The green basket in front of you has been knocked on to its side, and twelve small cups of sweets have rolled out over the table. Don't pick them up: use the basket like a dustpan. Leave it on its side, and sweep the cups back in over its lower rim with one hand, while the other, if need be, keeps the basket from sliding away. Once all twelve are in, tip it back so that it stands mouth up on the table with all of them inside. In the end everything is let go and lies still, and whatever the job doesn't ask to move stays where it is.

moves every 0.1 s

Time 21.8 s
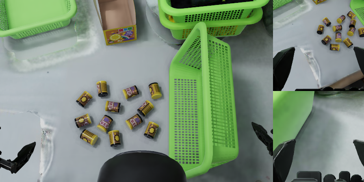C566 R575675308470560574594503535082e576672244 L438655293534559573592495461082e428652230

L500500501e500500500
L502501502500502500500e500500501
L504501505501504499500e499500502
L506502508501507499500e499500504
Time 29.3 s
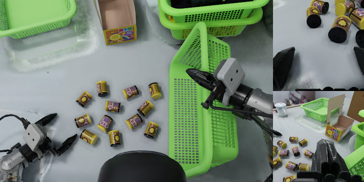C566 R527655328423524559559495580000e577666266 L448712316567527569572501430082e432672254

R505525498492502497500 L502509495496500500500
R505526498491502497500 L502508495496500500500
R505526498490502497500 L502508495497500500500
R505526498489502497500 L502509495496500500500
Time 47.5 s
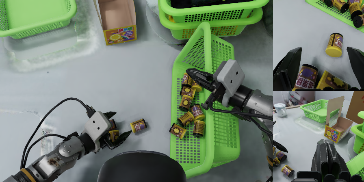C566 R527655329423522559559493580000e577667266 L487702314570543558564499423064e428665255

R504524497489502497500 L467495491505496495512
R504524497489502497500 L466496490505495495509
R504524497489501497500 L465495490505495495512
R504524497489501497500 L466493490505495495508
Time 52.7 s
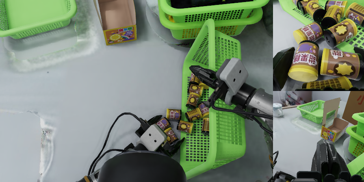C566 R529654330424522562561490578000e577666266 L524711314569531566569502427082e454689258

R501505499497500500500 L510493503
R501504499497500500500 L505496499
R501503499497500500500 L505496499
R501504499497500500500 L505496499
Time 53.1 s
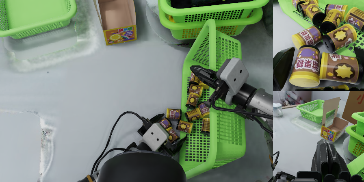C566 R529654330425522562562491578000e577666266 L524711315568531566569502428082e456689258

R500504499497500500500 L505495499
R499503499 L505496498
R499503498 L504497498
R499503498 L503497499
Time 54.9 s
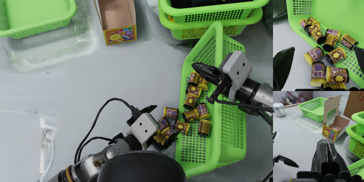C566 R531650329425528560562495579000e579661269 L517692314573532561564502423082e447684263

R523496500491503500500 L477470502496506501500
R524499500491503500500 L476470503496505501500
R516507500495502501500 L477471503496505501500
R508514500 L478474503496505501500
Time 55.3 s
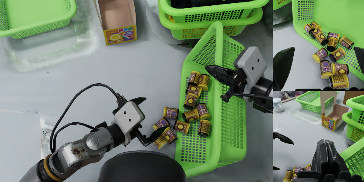C566 R537653328427536558564505577000e581658267 L510682315576536554558500418082e440678266

R503509501 L485483503497503500500
R502506502504501499500 L492491503
R501510502503501499500 L496497503
R501510502 L496499504
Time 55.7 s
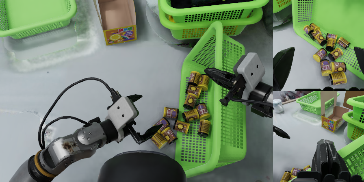C566 R537655329426531559563502578000e580661264 L508678314578537551555498417082e438675268

R502514501 L496500504
R503519501497501498500 L496500504e495494501
R503521500496502498500 L496500504e495494501
R503522500495502498500 L498499503
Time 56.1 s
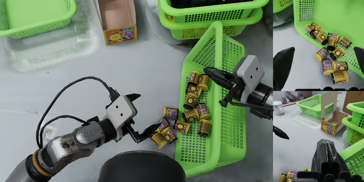C566 R537655329425527560562498578000e580663263 L507678315578537551556499417082e437673268

R504524500493502498500
R504527499492502498500
R504529499491502498500
R504531498490503497500
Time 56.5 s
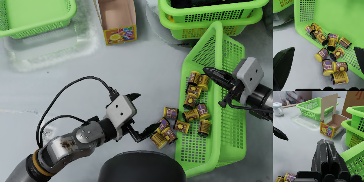C566 R536655329424523561561495579000e580664262 L507678315577537552556498417082e437673268

R505533498488503497500
R505533498488503497500
R506533498487503497500
R506533498486503497500
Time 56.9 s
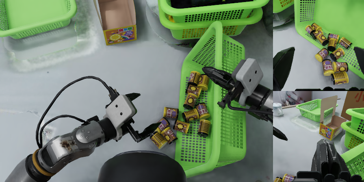C566 R536655329424522561561493579000e579665262 L507678316577537552556498417082e437673268

R506533498486503497500
R506533497486503497500
R506533498486503497500
R506533498486503497500
R506533498486503497500
R506533498485504497500
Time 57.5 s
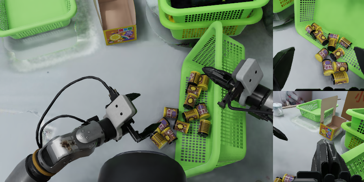C566 R536655329424522561561493579000e579665262 L507678315577537552556498417082e436673267

R506533498485504497500 L498510494500504502488
R506533497485503497500 L495519489499507504488
R506533497485503497500 L492528485498510506477
R506533497486503497500 L492530483498512506482
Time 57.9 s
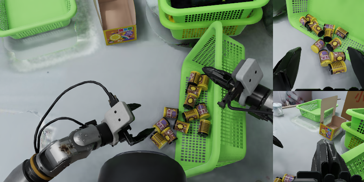C566 R536655329424522561561493579000e579665262 L505685311580542544549498413060e434672264

R506533497486503497500 L491532481498513507474
R506533497486503497500 L491532481498513507482
R506533498485503497500 L493533482499513507478
R506533497485503497500 L495535483498512506485
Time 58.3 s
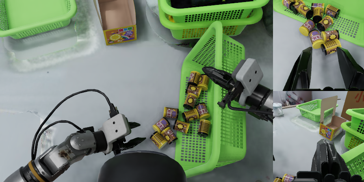C566 R536655329424522561561493579000e579665262 L502697305582549530535499406030e432671260

R506533497485504497500 L501536488499509504490
R506533497485504497500 L507536493499505503500
R506533497485503497500 L516530498
R506533497485503497500 L520525500
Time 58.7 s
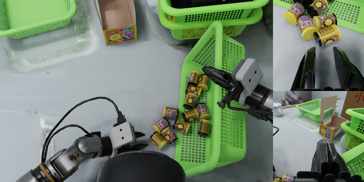C566 R536655329424522561561492579000e579665262 L505707304582552525530498405024e436675261

R506533497485503497500 L524514502500502501500
R506533497486503497500 L526508503500503501500
R506533497486503497500 L527504503500507501500
R506533497485503497500 L528504502500510502500
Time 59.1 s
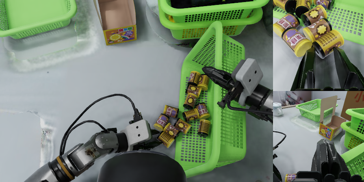C566 R536655329424522562562492578000e579665262 L515709306584551521525500403024e443679267

R506533497485503497500 L526505501499515502500
R506533497485503497500 L526505499499519502500
R504533495485502498500 L528506493497522501500
R504533495485502498500 L525504496499520501500
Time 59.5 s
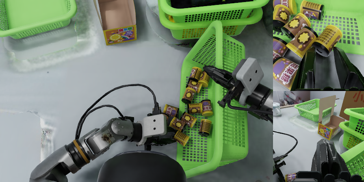C566 R536655330425522562563492578000e579665262 L525709307586552502503500400024e450679276

R504533495485502498500 L524503496500516501500
R504533495485502498500 L523503495500513501500
R504533495485502498500 L509493497500508501500
R504533495485502498500 L496482499500504501500
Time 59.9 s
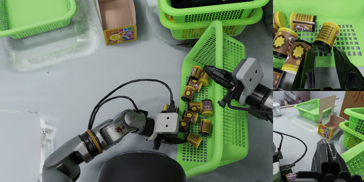C566 R537655330425522563563492578000e579665262 L530709306584553491489500401024e456678282

R504533495485502498500 L486475504
R504533495485502498500 L486470509
R504533495485502498500 L484477516499501496494
R504533495485502498500 L482484521499501495494
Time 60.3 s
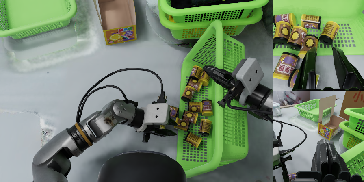C566 R537655330425522563563492578000e579665262 L524702310584553490488499401020e452674284

R504533495485502498500 L480490525500501494490
R504533495485502498500 L478493528500501493492
R504533495485502498500 L478492528500501493493
R504533495485502498500 L478491528500500493500
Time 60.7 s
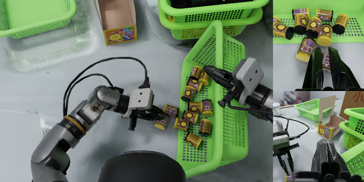C566 R537655330425522563563492578000e579665262 L516701319587548489488499401008e451672285

R504533495485502498500 L487491518500500495500
R504533495485502498500 L489484515500500496500
R504533495485502498500 L489476515500501496500
R504533495485502498500 L487471518501501496500
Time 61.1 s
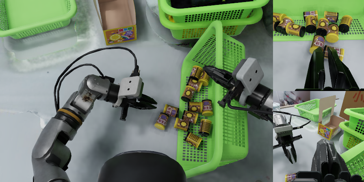C566 R537655330425522563563492578000e579665262 L511696325589545488487499401007e452669287

R504533495485502498500 L486472518500500496500
R504533495485502498500 L491481511500500497500
R504533495485502498500 L496489505
R504533495485502498500 L500494501
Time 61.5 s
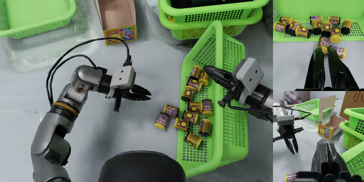C566 R537655330425522563563492578000e579665262 L508691329590543488488499401007e452666289

R504533495485502498500 L501494501
R504533495485502498500 L501495501
R504533495485502498500 L501494501
R504533495485502498500 L501495501
R504533495485502498500 L501497501
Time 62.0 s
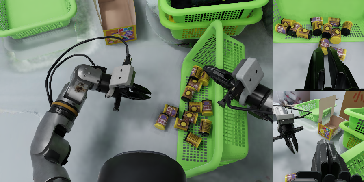C566 R537655330425522563563492578000e579665262 L508690329590542488488499401007e452666290

R504533495485502497500
R504533495485502498500
R504533495485502498500
R504533495485502498500
R504533495485502498500 L502503504500495498505
R504533495485502498500 L504506509500489497505
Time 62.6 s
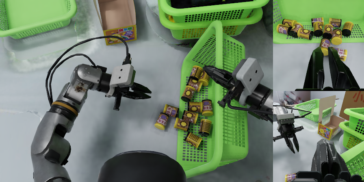C566 R537655330425522563563492578000e579665262 L508691330591541491491500400010e452667289

R504533495485502498500 L505508513500484496513
R504533495485501498500 L506509515501482496511
R504533495485502498500 L506509517501480496515
R504533495485502498500 L506509517501480495510
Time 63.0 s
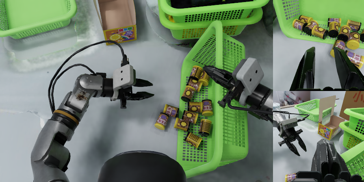C566 R537655330425522562563492578000e579665262 L509694335592537512513500401027e452671286

R504533495485502497500 L506509517501480495515
R504533495485502497500 L505510517501480495511
R504533495485502497500 L506512517501480496515
R504533495485502498500 L506514516501479496510
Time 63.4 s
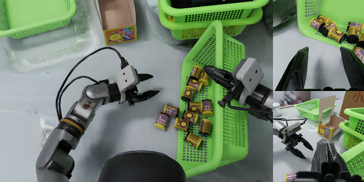C566 R537655330425522563563492578000e579665262 L512698341588531535537499407045e453676283

R504533495485502498500 L507521509501484497509
R504533495485502498500 L508527503501489499505
R504533495485502498500 L510528495501495500500
R504533495485502498500 L511529487
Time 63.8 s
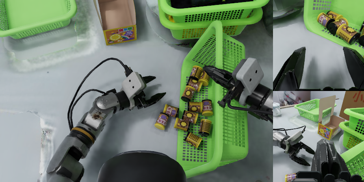C566 R537655330425522563563492578000e579665262 L515706342584528546549497413052e458680280

R504533495485502498500 L516519477501503502500
R504533495485502498500 L520510470501506502500
R504533495485502498500 L523502466501502501500
R504533495485501498500 L524501465501497501500
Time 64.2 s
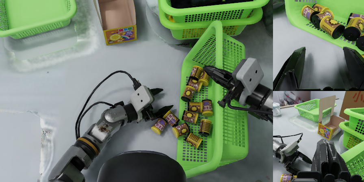C566 R537655330425522563563492578000e579665262 L521710333584528546549497413052e458684275

R504533495485501498500 L523499470501489501500
R504533495485502497500 L521498476501485501500
R504533495485502497500 L522498480501482501500
R504533495485502497500 L523499481501482501500
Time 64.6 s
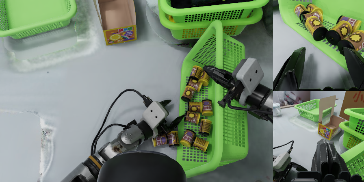C566 R537655330425522562563492578000e579665262 L527709327573529562566497424052e461688267

R504533495485502497500 L523500483501485502500
R504533495485502498500 L522501483501488502500
R504533495485502498500 L516492483500496501500
R503533495485501498500 L507488482497503502500
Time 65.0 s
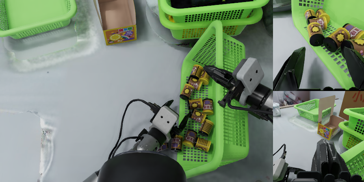C566 R537655330425522563563492577000e579665262 L529707326559528576579502438052e466690263

R503533495485501498500 L502479481500512504500
R503533495485501498500 L498470485505514504500
R503533495485501497500 L494471488508516507500
R503533495485501497500 L492474489509516508500
